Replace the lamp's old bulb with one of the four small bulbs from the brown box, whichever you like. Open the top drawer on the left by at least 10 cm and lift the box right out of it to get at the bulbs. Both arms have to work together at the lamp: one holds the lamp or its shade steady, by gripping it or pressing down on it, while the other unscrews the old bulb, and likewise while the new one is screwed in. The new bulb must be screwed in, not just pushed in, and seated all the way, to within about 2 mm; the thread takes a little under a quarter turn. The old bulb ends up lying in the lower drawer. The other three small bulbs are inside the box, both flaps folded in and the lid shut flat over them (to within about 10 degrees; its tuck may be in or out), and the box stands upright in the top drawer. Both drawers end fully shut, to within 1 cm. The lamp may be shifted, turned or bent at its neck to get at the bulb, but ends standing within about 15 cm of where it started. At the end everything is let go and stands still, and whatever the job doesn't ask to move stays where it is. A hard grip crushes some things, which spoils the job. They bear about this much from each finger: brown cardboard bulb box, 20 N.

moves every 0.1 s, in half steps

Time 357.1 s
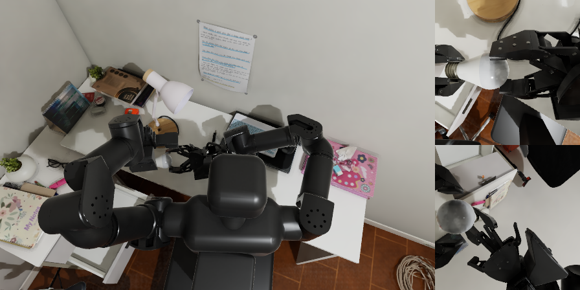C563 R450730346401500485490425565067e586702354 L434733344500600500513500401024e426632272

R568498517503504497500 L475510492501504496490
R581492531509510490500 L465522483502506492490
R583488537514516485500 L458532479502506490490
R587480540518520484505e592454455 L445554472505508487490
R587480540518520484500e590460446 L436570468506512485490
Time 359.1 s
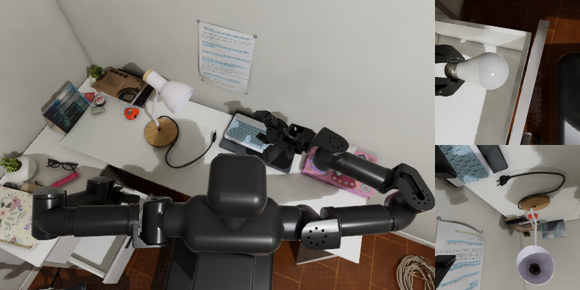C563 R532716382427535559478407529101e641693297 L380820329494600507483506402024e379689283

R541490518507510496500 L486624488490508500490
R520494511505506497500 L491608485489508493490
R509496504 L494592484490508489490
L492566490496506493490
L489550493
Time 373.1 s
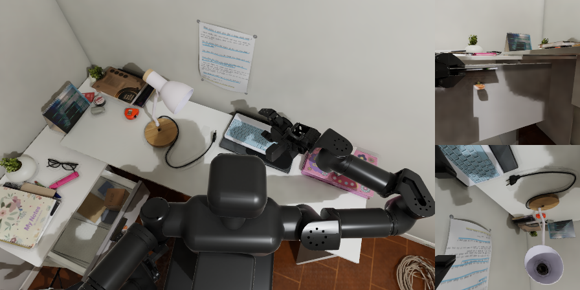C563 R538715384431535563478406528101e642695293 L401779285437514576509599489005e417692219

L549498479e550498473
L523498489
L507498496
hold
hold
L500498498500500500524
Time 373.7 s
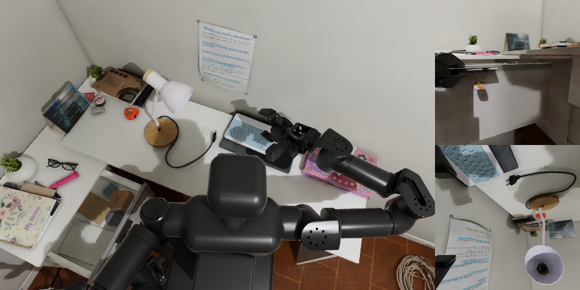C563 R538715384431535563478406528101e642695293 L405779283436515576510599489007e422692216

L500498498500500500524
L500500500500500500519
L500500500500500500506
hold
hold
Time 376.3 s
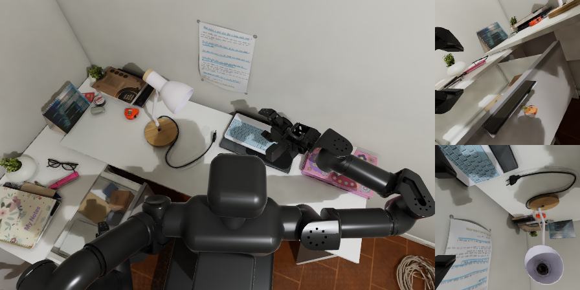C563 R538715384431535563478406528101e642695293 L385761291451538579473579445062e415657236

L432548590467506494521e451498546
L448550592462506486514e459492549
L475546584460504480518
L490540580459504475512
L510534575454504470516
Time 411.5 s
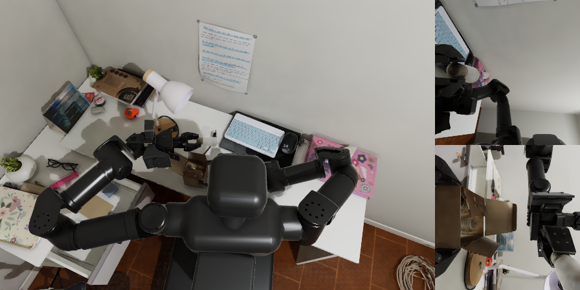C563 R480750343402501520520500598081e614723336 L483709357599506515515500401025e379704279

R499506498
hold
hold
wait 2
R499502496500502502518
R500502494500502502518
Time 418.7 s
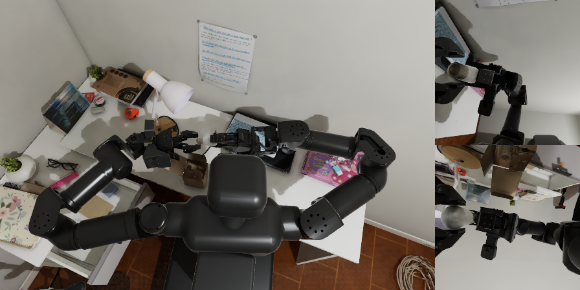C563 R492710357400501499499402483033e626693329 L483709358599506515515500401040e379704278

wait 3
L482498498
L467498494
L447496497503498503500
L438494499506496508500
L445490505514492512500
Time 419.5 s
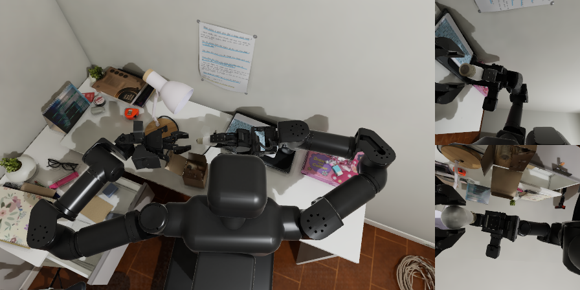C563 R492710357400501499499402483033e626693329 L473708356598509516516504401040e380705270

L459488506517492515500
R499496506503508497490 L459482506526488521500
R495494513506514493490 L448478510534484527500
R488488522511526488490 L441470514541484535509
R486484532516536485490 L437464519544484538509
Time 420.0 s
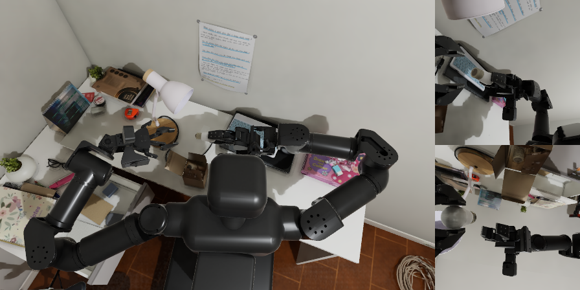C563 R491709362401507515490403478033e626691329 L461703359592525532522535409045e382706262

R483478529523542483490 L435458531548484541515
R482480531528544480490 L435454539548484541510
R478480521532540479490 L439452547545488542514
R479484519536538480490 L442450551543490544510
R482488516542532482490 L447450557543490544515
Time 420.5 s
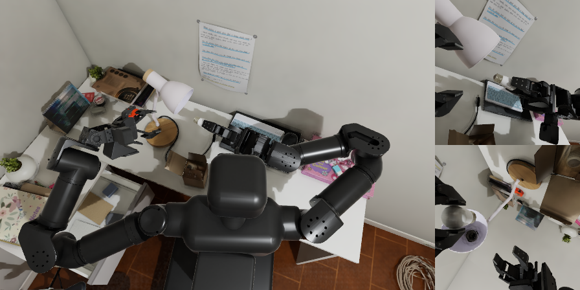C563 R487703372417511555462416461033e616684336 L446692370574539554509575434065e381706265

R484496516544526480490 L449452557545490544510
R487502517547520479490 L454456559542490546514
R489504520551516478490 L458458562542490546510
R493506521555512479490 L466460562543492544514
R495506521555508479490 L468464562541492543510
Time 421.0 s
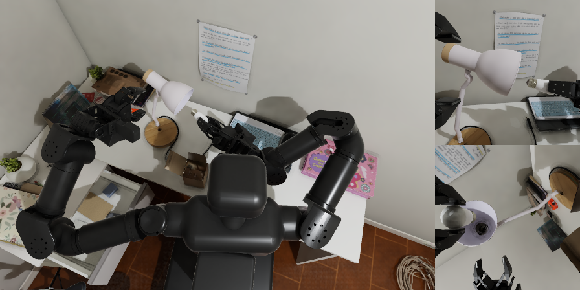C563 R484700375427494568444448436033e596672345 L436682385552540576478592467085e379702274

R499508522555504479490e456484512 L478474554534492537507
R499504520557500479490e475498508 L484484548530494530500
R499504522554498481490 L493494537519496521500
R497502520552496482490 L495500530513496514500
R498500518543496486490 L500504527508498508500
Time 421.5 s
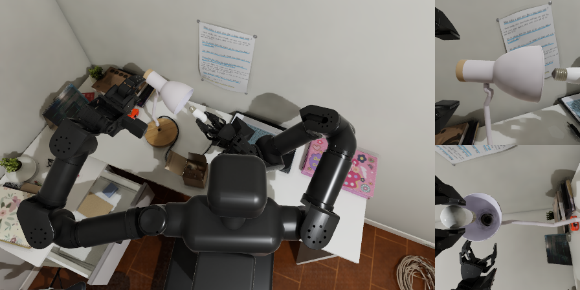C563 R483700378423475558442492419033e590670347 L434678395541533585459590485089e379700280

R498500518534496488490 L501508527504498507500
R497500514520498493490 L501506519
R498500510512498495490e508508500 L498504508
R497500505507498496490e510510500 L495502503
R498496510506500500490 L495502503
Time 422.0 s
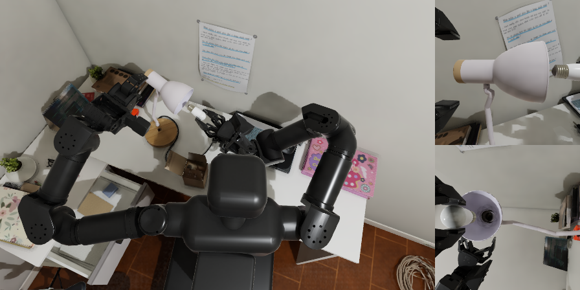C563 R482699380419471552444507417033e590670347 L434679398540532586457589486089e378700282

R499498506 L495502503
R499500504 L495502503
hold
hold
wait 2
R488498514 L504504509
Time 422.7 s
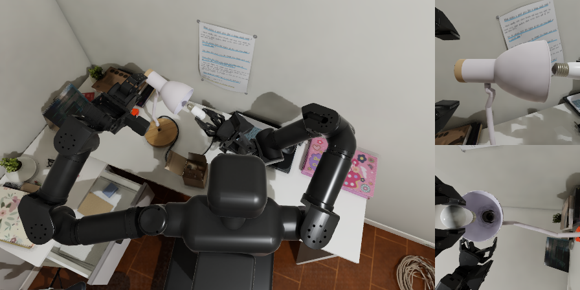C563 R481699381420470551444508417033e590671348 L434679398539533586457589486090e378700282

R476494523 L508508518500498498500
R457486533 L515514532500498498491
R445480538500498498490 L521520540500498498491
R439476536e472510512 L523520541500500498483
R442474535e476518513 L519518540500500500488
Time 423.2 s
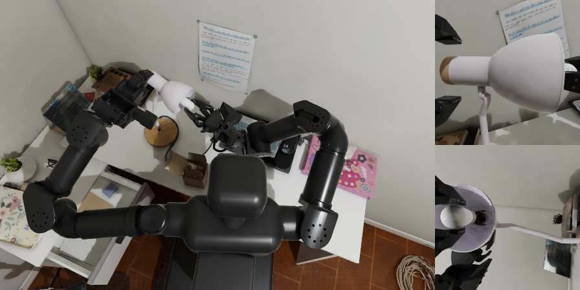C563 R470696390419472551445509417033e583671350 L438682407538531587458590486076e379699288

R453478530 L515514532500500500486
R464484522 L511510523500500500492
R481492512 L505504512500500500495
R493498502e501512504 L501502502
Re507512504 L500500500
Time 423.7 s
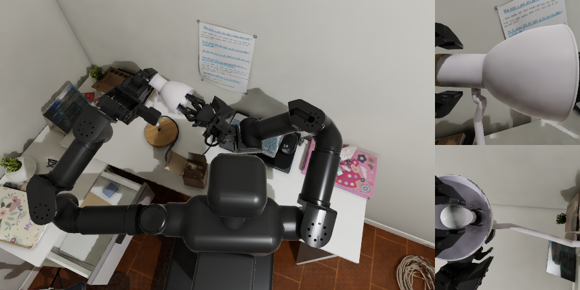C563 R463693393419471551445509417033e579673351 L439684411538531587458590486065e379698293

hold
hold
L500500500500500500466
L500500500500500500466
L500500500500500500475
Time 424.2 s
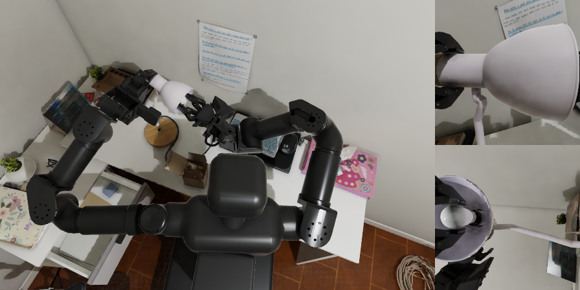C563 R464693393419471551445509417033e580674351 L439684411538531587458590486050e379698292

L500500500500500500482
L500500500500500500482
L500500500500500500482
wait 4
R493498502
R486494507
R481492510
R484494508e499518506
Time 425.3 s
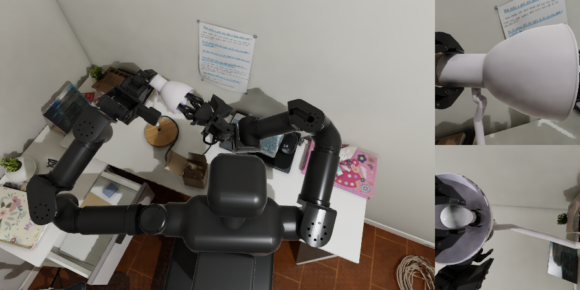C563 R461692394419471551445509417033e579674352 L439684411538531587458590486050e379698292

R484494506e502522507
R487492509
R485490509
R485494509
R486492505
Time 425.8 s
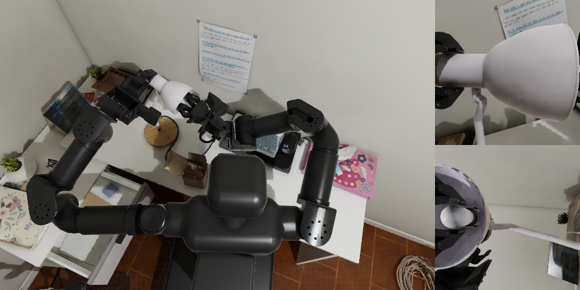C563 R458691396419472551445509417033e578677353 L439684411538531587458590486050e379698292

R488492505e501518504
R486492507500502500490e503520505
R485490509
R485490509
R488494507
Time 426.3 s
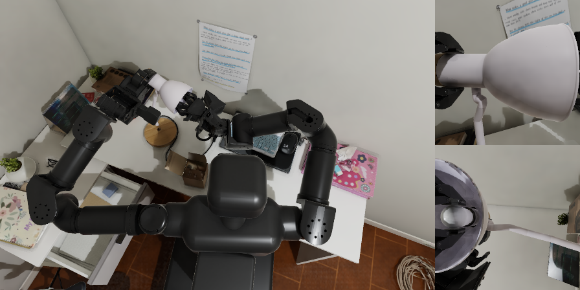C563 R455691398419472552444509417033e577679354 L438684412537531587459590486050e379698292

R486492507500500500490 L505500497
R484490508e497516505 L509500496
R481488512e497520505 L512500495
R484486513 L520500493500506500490
R484486513477490517490 L525500490500508502490
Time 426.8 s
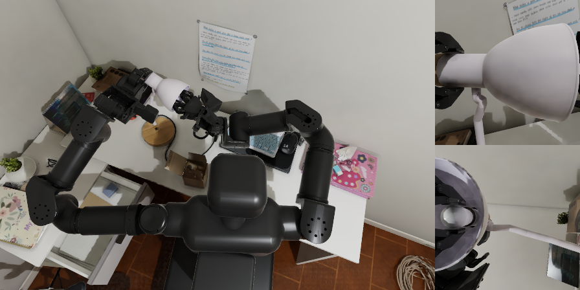C563 R452690400418473551446506416033e577683355 L434684413534531589460590484050e379698292

R492488508453482532490 L530502489500508502490
R501490502445480538490 L536502486500510502490
R507490498446478536490 L541502485500512502490
R505492497444478535490 L538500487500512502490
R502492499442480535490 L534500488500510500490
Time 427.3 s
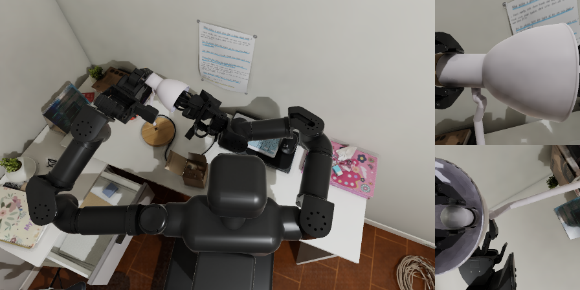C563 R452690400417474549468451419033e580697356 L435684413535531588459590484050e379698292

R500492498441482537490 L530500489500508500490
R500492498441482537490 L527500490500508500490
R500494498441482537490 L525500492500508500490
R500494498442482535490 L525500492500508500490
R500494498444482535490 L525500492500506500490
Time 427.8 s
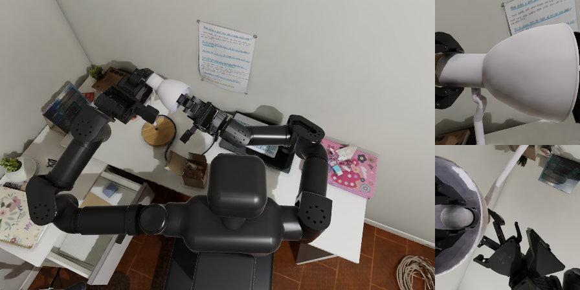C563 R452690400417474549500412453033e581711355 L436684412535531588459590484050e379698292

R502492499443482537490 L523500491502506500490
R500492498443482537490 L523500491502506500490
R500492498441482537490 L523500491500506502490
R500494500441480537490e488542489 L520500493500506502490
R500492500443480537490e488538489 L520500493500506502490
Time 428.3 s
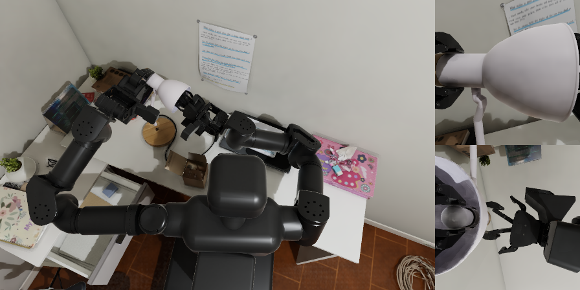C563 R453690400417474549533406506033e580724352 L436684412535531588459590484050e379698292

R499492498446482534490 L520500493500506500490
R500494498446482534490 L520500493500506500490
R500500500500500500490 L518500492500506500490
R500500500500500500490 L518500494
R499498498491496504490 L518500494
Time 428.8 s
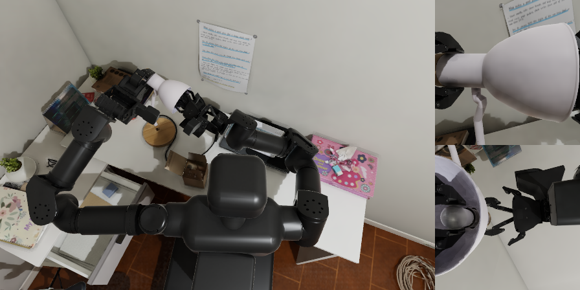C563 R453690400417474549543414528033e579730350 L437684412536531588459590485050e379698292

R500498498490498506490 L516500494
L516500494
L516500496
R503500495 L514500495
R510504492 L514500495
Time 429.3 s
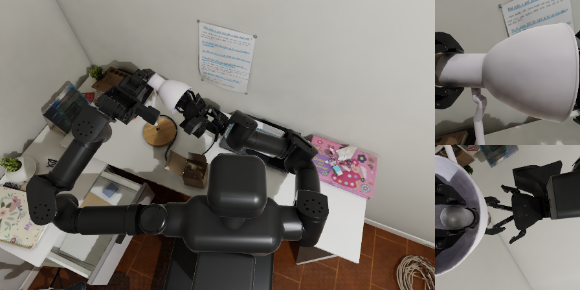C563 R454690399417474549545416531033e579731349 L438684412537531587459590485050e379698292

R515504489 L514500495
R515506489 L509498498
R508504492e518490500
R503504495e512488503 L496498501
R499504496 L493498502
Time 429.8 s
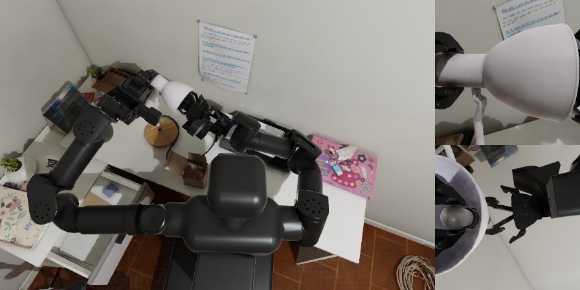C563 R456690398417473550545416531033e582730349 L441684411539532586458590486050e379698293

R499504498 L493498502
R499504498 L493498502
R499504498 L493498502
R499504498 L493498502
R499504498 L494498500
R499504498500498498514 L494500500
R499504498500498498510 L494500500
R500502498500500500507 L496500501
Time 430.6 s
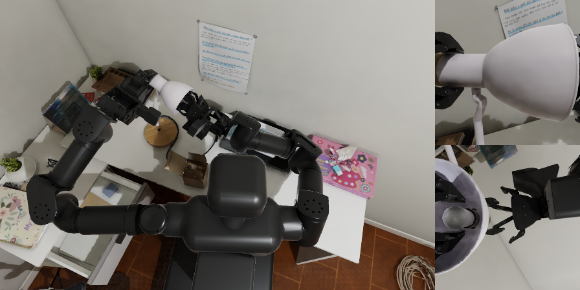C563 R456691398417474549545416530042e582730349 L439684411538531587459590486050e379698292

L502500500
hold
hold
R512506493
R527510484
R549518471
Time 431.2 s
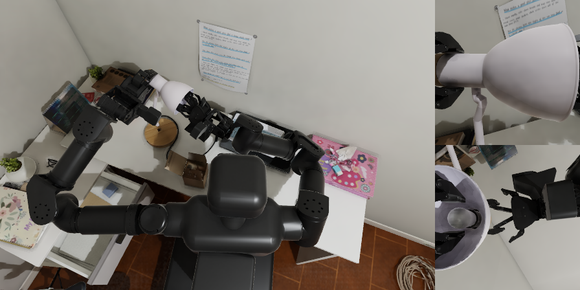C563 R460692395417474549545416530042e587731347 L440684411538531587459590486050e379698292

R564522460
R581526454498500500500 L500500500500500500532
R590526454494498500500e597502450 L500500500500500500532
R609524469483498504500e609496436 L491494487500500500526
R624520482472496505500 L484488475500500500509
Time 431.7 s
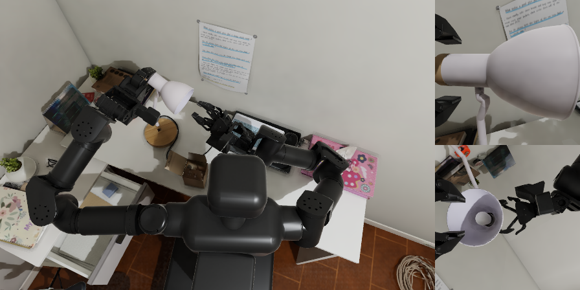C563 R478698386416476549544418537042e606733337 L438684411538531587459590486079e379698292

R636516493467498508500 L477484468
R639514498467500508500 L483484463498502500500
R638516499465500508500 L491490463494502499500
R638514499463502507500 L499494465492500498500
R638514499461502507500 L513502456485500494500
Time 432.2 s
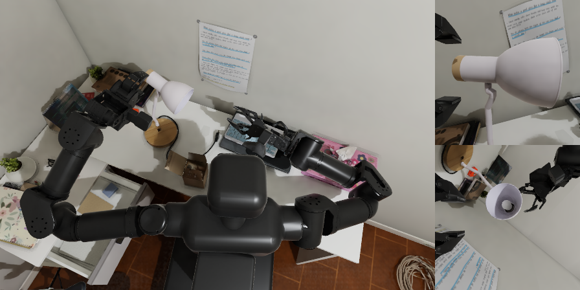C563 R515702384416488553549441564042e633722310 L434681401538535586461590480080e378699285

R636516499461502507500 L521504448480498491500
R621516503464504505500 L535510424468498486500
R606516506467504502500 L548516407461496484500
R573510504477502500500 L563524396457498483488
R552508505484502500500 L572534392455500481488
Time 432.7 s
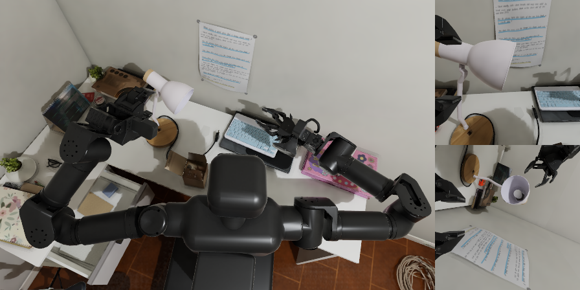C563 R539705384417499555552464577042e642701290 L444686381542556571475583450074e378699282

R524504502492500500500 L579546398457500483478
R510502502 L583554407460502486484
L592566420461504490476
L591574432461504492483
L593584449459504500474
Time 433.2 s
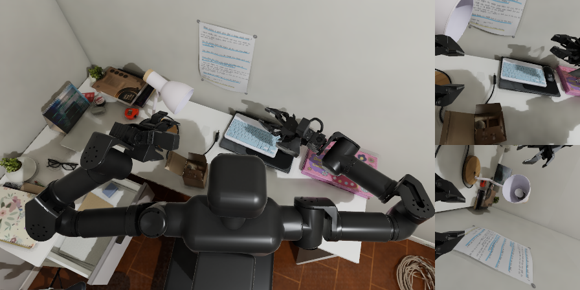C563 R541705384417500555552465578042e642698289 L466701361550573547484561422041e380695290

L589592465456504503482
L581594483452504509473
L566596498447502514481
L548584516448498518478
L531574524450498520487
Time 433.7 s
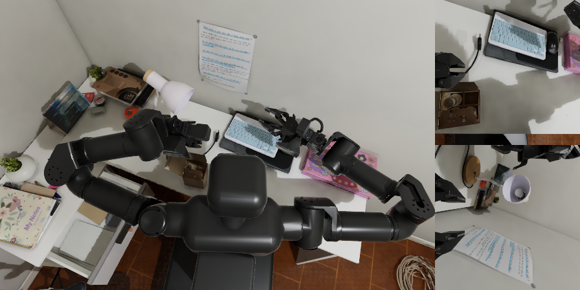C563 R541705384417500555552465578042e642698289 L483723360542590512479522405003e390686321

L513556524461496517495
L503544519470496513500
L499532512480498507500
L498526508486498505500
L498516501493500502500
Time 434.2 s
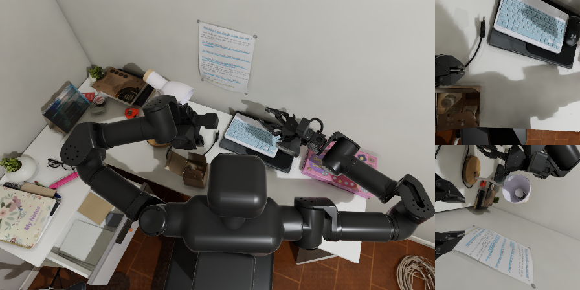C563 R541705384417500555552465578042e642698289 L483731364534594495481501402000e397685332

L500508498
L501502496
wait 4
L500518492
L499536487498502501500
L497536479
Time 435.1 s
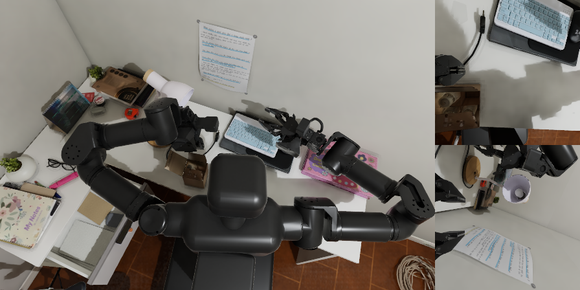C563 R541705384417500555552465578042e642698289 L483735363533594493480500402000e397686332

L495526472
L491510461
L489502452
L490502456
L491506461
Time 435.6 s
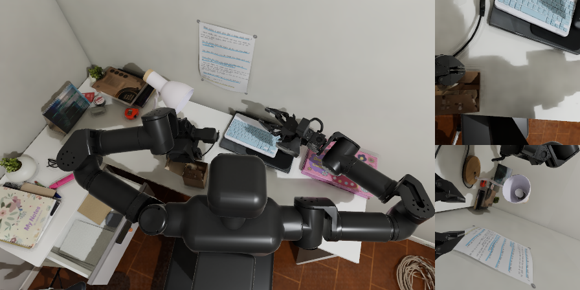C563 R541705384417500555552465578042e642698289 L481738353533594492479499402000e394688328

L493512469
L494518476e488496483
L496520484e489496485
L497518489
L492496492501500496500
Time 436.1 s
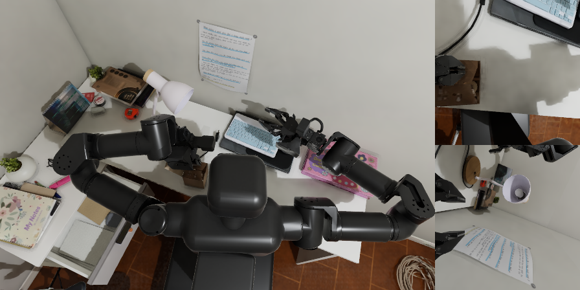C563 R541705384417500555552465578042e642698289 L480742347533594492479499402000e391688324

L487474495500502492500
L470436497499500487500
L454410495498500483500
L427408502501498480500
L406422505499498479500
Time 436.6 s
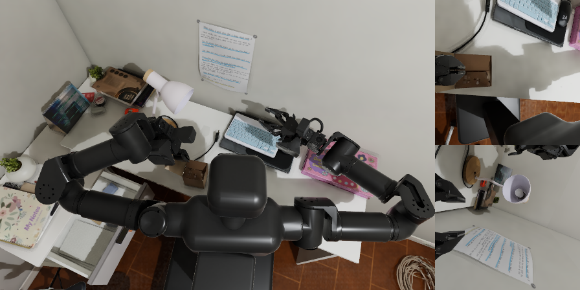C563 R541705384417500555552465578042e642698289 L468725345545588489478499403000e382692305

L394456513499496487500
L392484518
L409514517
L428530515
L461552509
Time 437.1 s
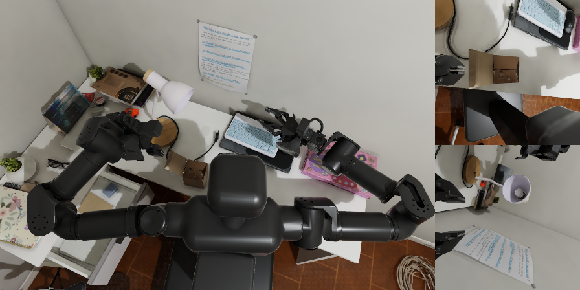C563 R541705384417500555552465578042e642698289 L446725349549587490479500402000e378700286

L484566504
L507556496
L518540492
L525514492
L527498492
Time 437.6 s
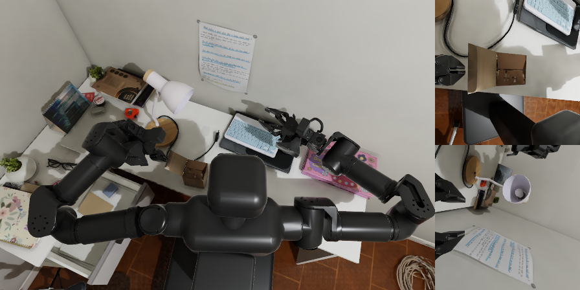C563 R541705384417500555552465578042e642698289 L448734348549586489480499402000e378701284

L532482494
L537472493
L543478492503502505500
L549486492504502509500
L561494486505500514500
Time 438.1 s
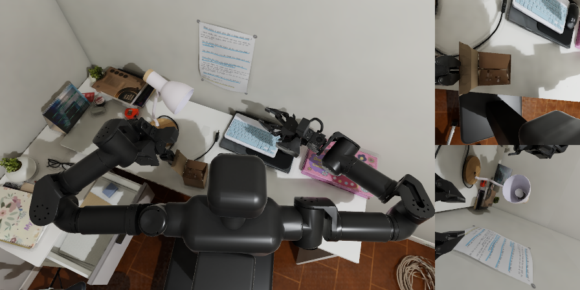C563 R541705384417500555552465578042e642698289 L459730346546588490480499402000e380697295

L565498485507500514500
L566510484504502516500
L565518485504502516500
L557530487505502514500
L550538490503502511500
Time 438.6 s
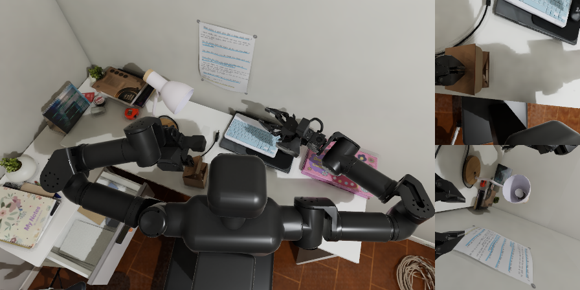C563 R541705384417500555552465578042e642698289 L474733343536593493479500402000e386687315

L540538489500500506500
L535534492
L524528496
L516526496
L507520498
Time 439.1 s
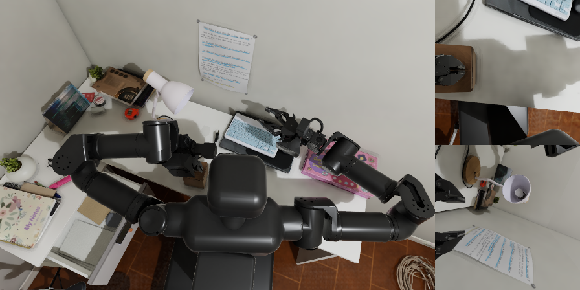C563 R541705384417500555552465578042e642698289 L482742341534594493479500402000e392686326

L502514499e502488500
L500508498e501486496
L499508498
L490496500500500508530
L482482500500500515530
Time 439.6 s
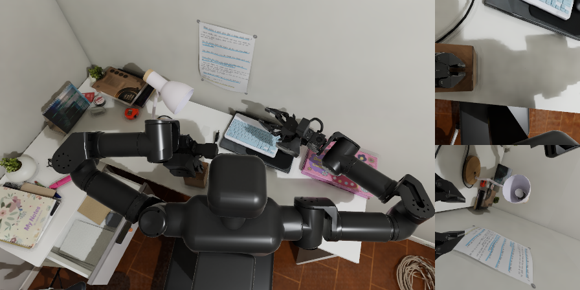C563 R541705384417500555552465578042e642698289 L482742341531595493479499402015e394682327

L477480502504500524540
L479482509509500529540
L481490510508500533540e556422524
L482494508508500533540e562416517
L484500508508500527536
